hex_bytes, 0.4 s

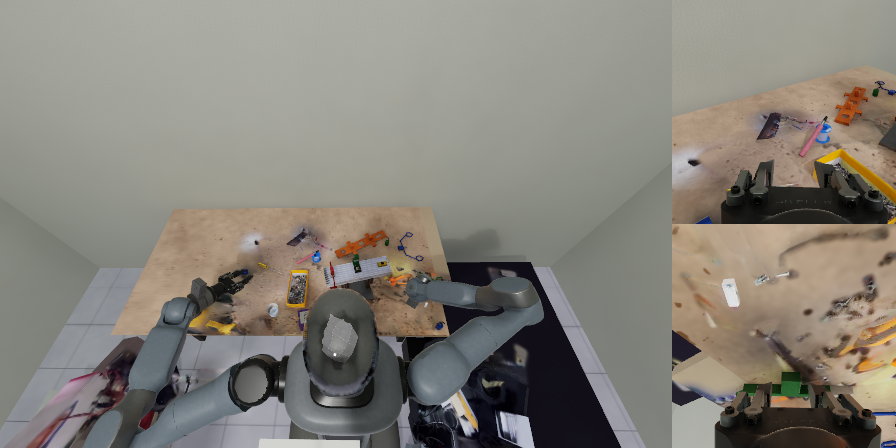R 406 1232 616, 39 76 52, -80 0 60, 39. L -403 1030 555, 50 48 72, 82 1 -58, 45. Camera 1254, -2 78 62, 100 3 0

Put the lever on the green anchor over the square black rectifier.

80A80086A7FE7FF8009D18008008008008008008CA
